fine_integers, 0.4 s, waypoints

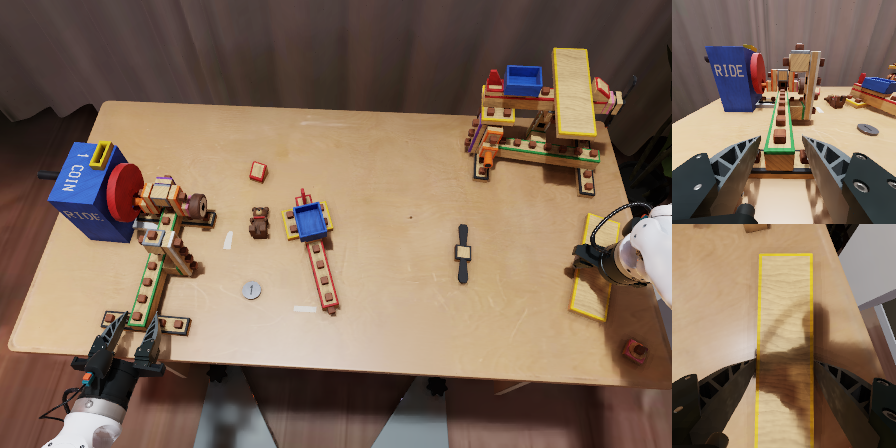R 465 -524 17, 24 -10 -97, -34 -94 1, 63. L 307 318 41, 96 -1 -26, -1 -100 0, 49. Camera 105 -46 829, 47 3 -88, 7 -100 0
46484,-52377,1675,30163,-5205,3880,6302,30677,31832,4085,24918,-42,19047,4908

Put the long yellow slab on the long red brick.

46119,-48467,7100,30744,-2366,4213,2196,30682,31819,4087,24897,-59,19060,4994
